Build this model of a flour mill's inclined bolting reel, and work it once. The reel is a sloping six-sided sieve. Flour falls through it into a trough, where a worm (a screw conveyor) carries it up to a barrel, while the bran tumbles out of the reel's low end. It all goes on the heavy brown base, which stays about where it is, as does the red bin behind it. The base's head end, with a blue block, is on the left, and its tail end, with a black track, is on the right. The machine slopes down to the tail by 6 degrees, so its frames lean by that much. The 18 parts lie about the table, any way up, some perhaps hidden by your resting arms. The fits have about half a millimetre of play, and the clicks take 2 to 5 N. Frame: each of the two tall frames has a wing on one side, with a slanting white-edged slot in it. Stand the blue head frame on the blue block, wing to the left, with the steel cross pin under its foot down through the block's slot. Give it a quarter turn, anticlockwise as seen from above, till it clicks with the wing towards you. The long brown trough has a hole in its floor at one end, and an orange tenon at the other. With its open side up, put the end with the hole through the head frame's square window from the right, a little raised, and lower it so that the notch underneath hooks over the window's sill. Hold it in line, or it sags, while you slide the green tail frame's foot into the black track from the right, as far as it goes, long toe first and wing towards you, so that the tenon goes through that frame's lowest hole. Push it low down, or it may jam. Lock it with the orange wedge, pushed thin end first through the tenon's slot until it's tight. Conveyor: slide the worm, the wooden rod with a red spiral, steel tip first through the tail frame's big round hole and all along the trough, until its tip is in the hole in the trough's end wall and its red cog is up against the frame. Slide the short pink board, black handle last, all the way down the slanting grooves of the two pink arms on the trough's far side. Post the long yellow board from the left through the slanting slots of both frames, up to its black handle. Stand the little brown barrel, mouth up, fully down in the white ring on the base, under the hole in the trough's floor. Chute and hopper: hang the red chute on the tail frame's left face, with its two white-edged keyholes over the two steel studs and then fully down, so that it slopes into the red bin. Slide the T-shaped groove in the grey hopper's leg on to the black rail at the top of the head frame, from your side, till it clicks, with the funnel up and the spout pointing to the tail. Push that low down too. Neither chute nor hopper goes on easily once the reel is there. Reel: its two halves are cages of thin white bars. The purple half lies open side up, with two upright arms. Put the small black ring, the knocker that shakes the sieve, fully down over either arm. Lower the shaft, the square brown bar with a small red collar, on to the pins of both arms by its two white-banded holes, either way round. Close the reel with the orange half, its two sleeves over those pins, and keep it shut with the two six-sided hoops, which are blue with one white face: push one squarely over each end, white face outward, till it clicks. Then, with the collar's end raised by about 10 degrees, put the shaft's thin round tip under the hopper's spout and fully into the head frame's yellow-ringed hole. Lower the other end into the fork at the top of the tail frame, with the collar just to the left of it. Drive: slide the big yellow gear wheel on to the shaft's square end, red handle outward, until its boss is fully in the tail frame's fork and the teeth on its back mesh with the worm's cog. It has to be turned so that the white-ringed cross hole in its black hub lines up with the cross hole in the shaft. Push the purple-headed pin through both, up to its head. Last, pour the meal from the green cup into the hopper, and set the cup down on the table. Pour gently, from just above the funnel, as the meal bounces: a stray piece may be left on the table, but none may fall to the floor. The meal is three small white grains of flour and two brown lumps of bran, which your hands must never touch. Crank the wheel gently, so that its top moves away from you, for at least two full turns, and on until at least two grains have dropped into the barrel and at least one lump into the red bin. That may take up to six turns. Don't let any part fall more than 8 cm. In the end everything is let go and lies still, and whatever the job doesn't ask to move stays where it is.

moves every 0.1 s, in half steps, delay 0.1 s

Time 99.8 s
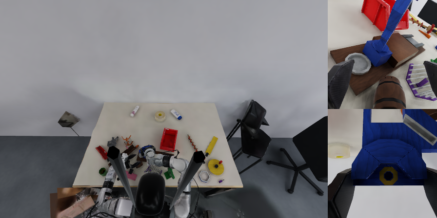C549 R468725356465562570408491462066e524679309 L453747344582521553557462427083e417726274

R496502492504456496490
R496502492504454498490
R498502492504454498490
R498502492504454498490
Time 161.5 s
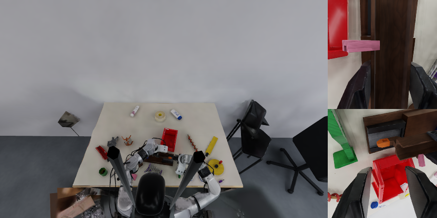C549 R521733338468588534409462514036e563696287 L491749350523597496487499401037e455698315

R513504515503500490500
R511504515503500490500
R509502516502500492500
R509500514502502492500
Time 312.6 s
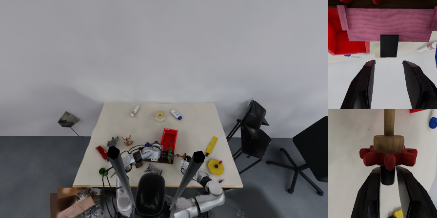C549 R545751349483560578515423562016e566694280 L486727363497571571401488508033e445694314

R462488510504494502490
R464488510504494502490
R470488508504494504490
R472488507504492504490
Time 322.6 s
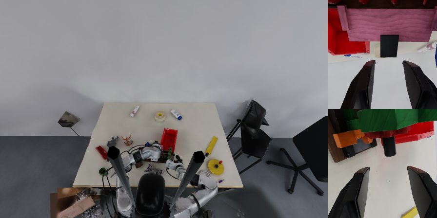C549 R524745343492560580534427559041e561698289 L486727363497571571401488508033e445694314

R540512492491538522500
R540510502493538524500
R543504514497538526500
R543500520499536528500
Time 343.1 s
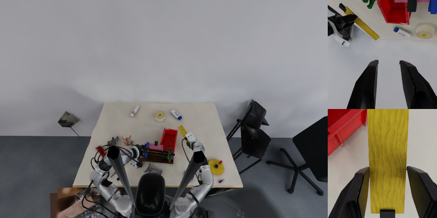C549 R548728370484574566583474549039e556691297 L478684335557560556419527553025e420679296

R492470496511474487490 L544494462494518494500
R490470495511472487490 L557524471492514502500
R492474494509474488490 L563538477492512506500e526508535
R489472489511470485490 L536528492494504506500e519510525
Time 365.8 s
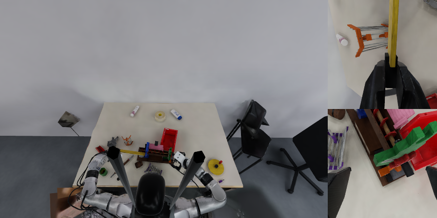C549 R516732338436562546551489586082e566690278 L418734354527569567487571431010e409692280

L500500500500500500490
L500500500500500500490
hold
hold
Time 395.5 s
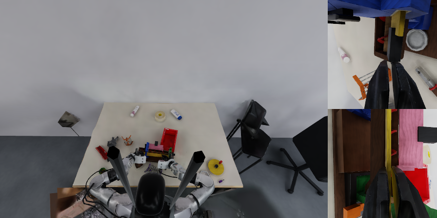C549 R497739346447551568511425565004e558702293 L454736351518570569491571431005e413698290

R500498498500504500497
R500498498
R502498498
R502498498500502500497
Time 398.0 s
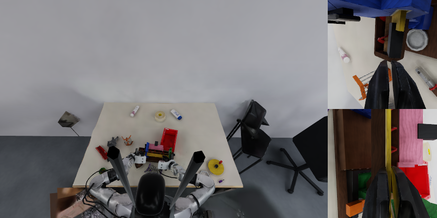C549 R498739345449551569513425565004e559702292 L454736351518570569491571431005e413698290

hold
R500498502 L502500500
R500496502502500500497 L504500500
R500496502 L504500500
R500496502 L504498502
R500496502 L504498502
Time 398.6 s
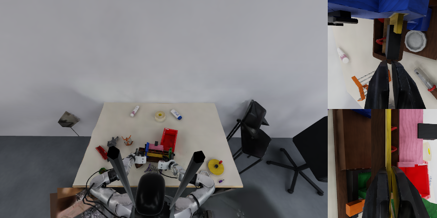C549 R498739345449551569513425565004e559702292 L455737351518570569492571430005e413699290

R498496502 L502496502
R500496502502500502514 L502496502
R500496502502500502513 L502494502
R498496502502500502510 L502494502
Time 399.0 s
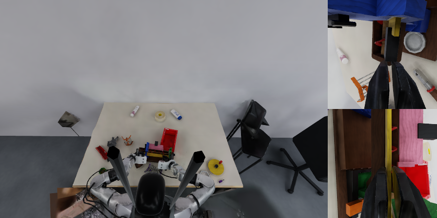C549 R498739345449551569513425565015e559702292 L455737350518570569492571430005e414699291

L502496502
L502496504
L500496502
hold
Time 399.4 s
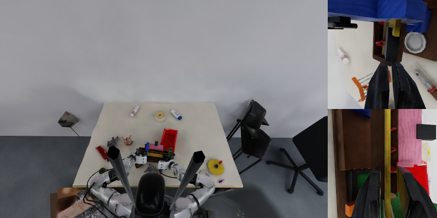C549 R498739345449551569513425565015e559702292 L455737351519570569491571430005e414699291

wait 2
L502500502
L504500502
L506500500
L506502500
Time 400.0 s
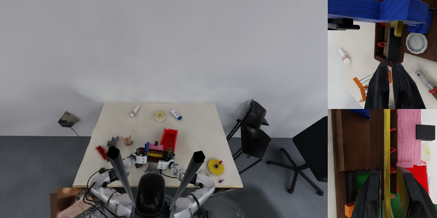C549 R498739345449551569513425565015e559702292 L456737351518570570492572431005e414699291

L508502498
L510502497
L510502497
L510502499
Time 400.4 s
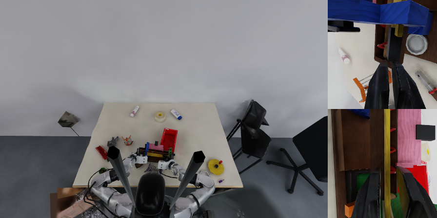C549 R498739345449551569513425565015e559702292 L456737351518570570492572431005e414699292

L508502498
L506502498
L506502498
L504502498
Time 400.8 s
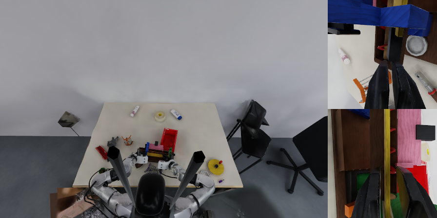C549 R498738345449551569513425565015e559702292 L457737351518570570492572431005e415700292

L504502500
L504502500
L504502500
L504502498
L504500498
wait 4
L500500500
L496500500
L494500500
L490498503500498500500
L490500503
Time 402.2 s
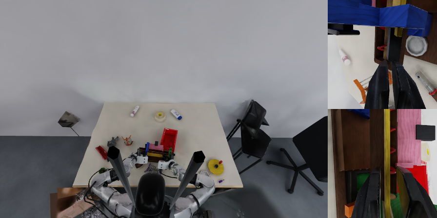C549 R498738345449551569513425565015e559702292 L457737351519570569491572431005e414699292

L490500503
L490500503
L490500503
L490500503
L490500503
L492500502
L492500502
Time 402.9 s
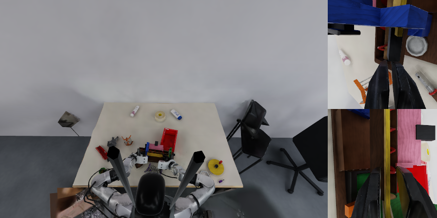C549 R498738345449551569513425565015e559702292 L457736351519569569491572431005e414699292

L492500502
L496500500
hold
hold
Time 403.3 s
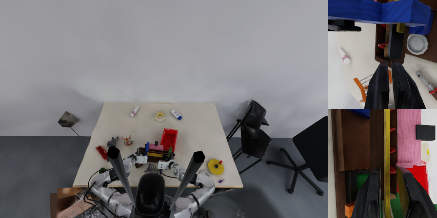C549 R498738345449551569513425565015e559702292 L456736351517570570492572431005e414699292

hold
hold
R511490485 L495486484
R521480471 L490474470
R526472459 L486464469498504504500
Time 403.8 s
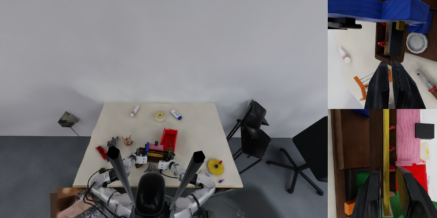C549 R501737343450551570513424564015e560700290 L454734349517569570492572431005e413697290

R522470455 L489466475494508506500
R512482469 L474468499495518514540
R499492482 L465470518497526522540
R494500492 L453476530506528530538
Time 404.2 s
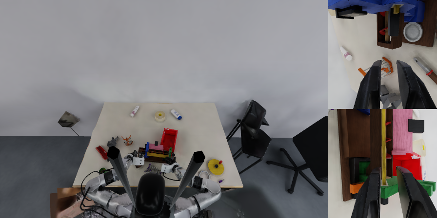C549 R504733338449550570513424564015e564696285 L450729347517573566481569430037e411692285

R498502496 L453480530512530533519
L459488524516528533507
L467492520518528531500
L481498515521530527500
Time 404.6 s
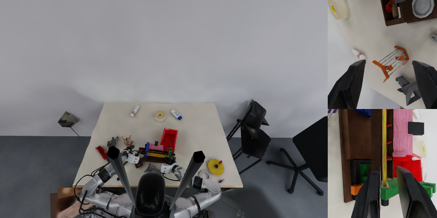C549 R503733338449550570513424564015e564696285 L444725352516570570457569441055e410689281

L491502510523532523500
L506506504523534517500
L516506499523536513500
L524508495522538509500
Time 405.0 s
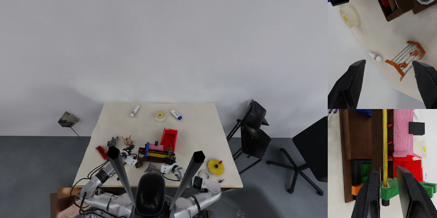C549 R503733338449550570513425564015e564696285 L444726353524561575440570462055e410688279

L526510491522538507500
L527512483518540505500
L527510479516540505500
L525512475514540507500
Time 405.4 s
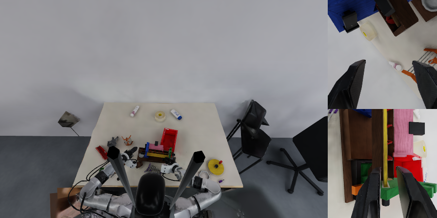C549 R503733338449550570513425564015e564696285 L450727350541553574432572486055e410688278

L521514473512540507500
L514518469511540511500
L508520468509540514500
L498524468507540518500
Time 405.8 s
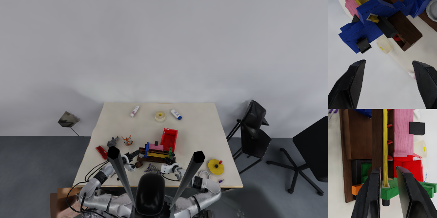C549 R503733338449550570513425564015e564696285 L454728346557549566429569510055e410688278

L490524470505538520500
L475528475503534526500
L467526482502532530500
L451526490502528534500
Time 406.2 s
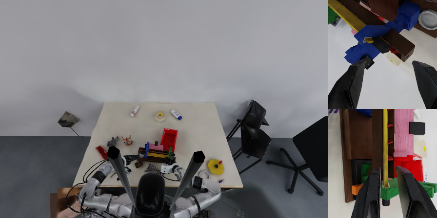C549 R503733338449550569513425564015e564696285 L451732341563555554424559528055e410688278

L444528497502528534500
L442540501500530532500
Re500490502 L444550505497532528500
Re500488502 L460556502495536520500
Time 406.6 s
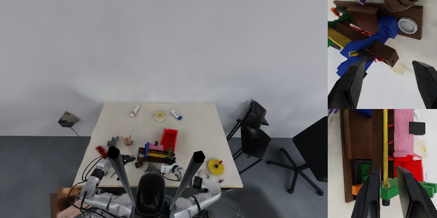C549 R503734338449550569513425565015e564696285 L444738341563565542423546545055e410691282

L472558497493538514500
R504502502 L487552489492536506500
R504498504 L493544484492532504500
R502498502 L497532486494526502500
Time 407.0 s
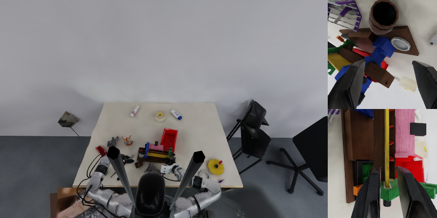C549 R503734338449551569513425565015e564695286 L442746339568569524434545560055e412696288

R500498502 L501526486496522502500
L501520488498516500500
L501516488498514500500
L501518488496512500500
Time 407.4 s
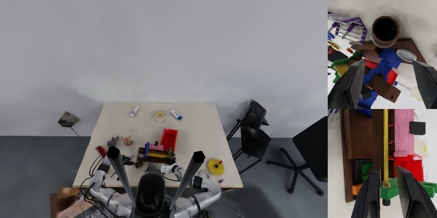C549 R503734338449551569513425565015e564695286 L444749337571569515442546567055e413698290

L501518488494512500500
L501516488496512498500e509494516
L499512490496508500500e507488514
L498508492
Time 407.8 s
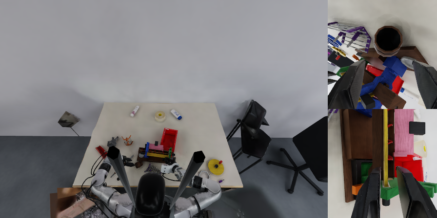C549 R503733338449551569513425565015e564695286 L445751336572569508447547571055e414699292

L494510492
L496502500
L496500502
hold
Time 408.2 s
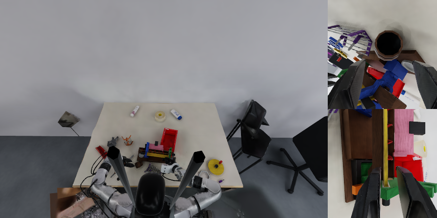C549 R503733338449550570513425565015e564695286 L444752335572569507447549569055e415698293

hold
hold
hold
L516514503502498500500
L532530506502496498500
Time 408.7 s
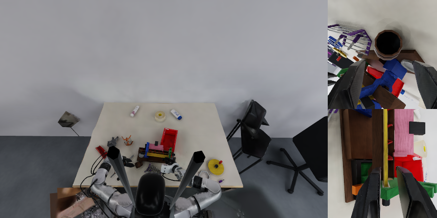C549 R503733338449550569513425565015e564695286 L444753335572569508446548569055e415698293

L542538506
L544534506
L526520503
L518516501
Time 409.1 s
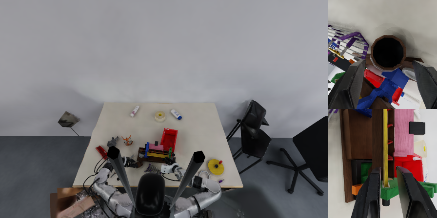C549 R503733338449550569513425565015e564695286 L451758336573568509446548569055e416701295

L518516501e509496512
L514514499e509494512
L506510496
L498510494498498502460
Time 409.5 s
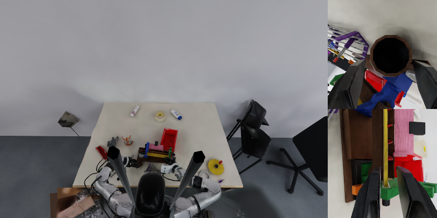C549 R503733338449550569513425565015e564695286 L453760336573568509446549569055e417701296

L500504498500500500460
L502502500500500500460
L502502498500500500460
L502502498498500500460
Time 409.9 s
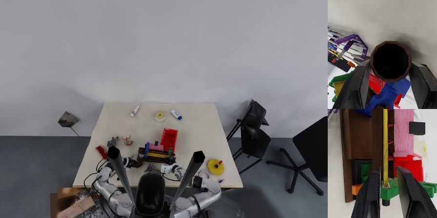C549 R503733338449550569513425565015e564695286 L452760336573568510446548569042e417700296

L502490498
L500482500
L502468498
L502460498
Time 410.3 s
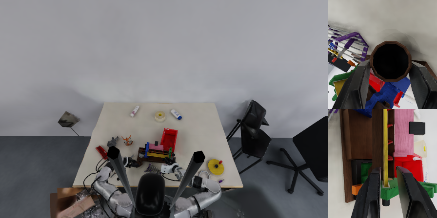C549 R503733338449550569513425565015e564695286 L452758336572568509445548568042e417699296

L502470498
L504486500
L504496502
L504496502
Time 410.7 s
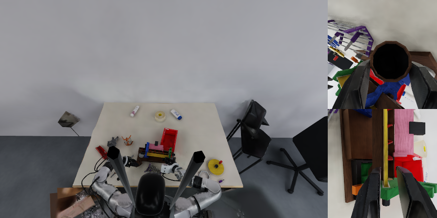C549 R503733338449550569513425565015e564695286 L452755336572569509445548568042e416697295

L504496502
L504496502
L502496502
hold
hold
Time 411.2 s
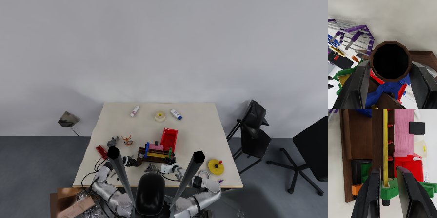C549 R503733338449550569513425565015e564695286 L452754336573568509446549568042e416696294

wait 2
L488488501496486498490
L476476499490470497490
L468468500486458495490
L468468500486458493490
L470470504486458493490
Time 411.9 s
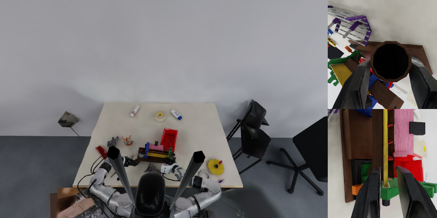C549 R503733338449550569513425565015e564695286 L447750336571568520434554553042e414694291

L470468510486456493490
L469466516488456493490
L469466520488456493490
L467466530490454491490
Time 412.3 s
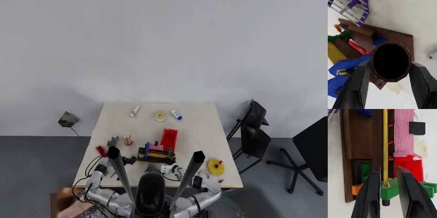C549 R503733338449550569513425565015e564695286 L442744338567567533426559531042e412691287

L464466538491452490490
L462464548495452490490
L463462554497454488490
L463464562499454488490
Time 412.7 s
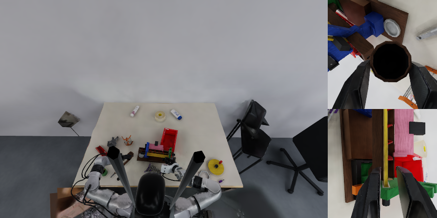C549 R503733338449550569513425565015e564695286 L436738346559565548423564508042e412689287

L463468566499454486490
L463470564497452486490
L461472560495452484490
L463480550491454486490
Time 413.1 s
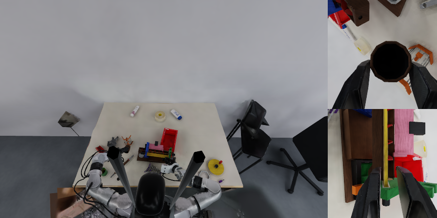C549 R503733338449550569513425565015e564695286 L431733357548562562429569487042e413690290

L464486542487456487490
L465494528481458489490
L467500520475460489490
L470510506470464492490
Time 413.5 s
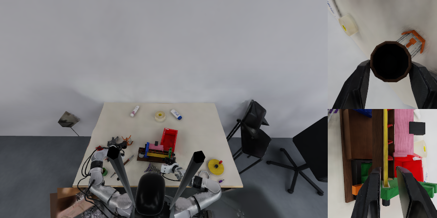C549 R503733338449550569513425565015e564695286 L426732362536566565438570463042e415691292

L476518495466468494490
L481522481462472496490
L487524477460476496490
L495526474460478492490
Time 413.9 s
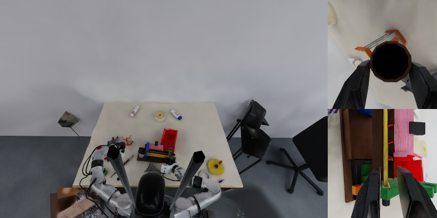C549 R503733338449550569513425565015e563695286 L423735360527579555448560439042e416691294

L505526474461478488490
L513524475463476482490
L521528477465476478490
L529528478467476474490
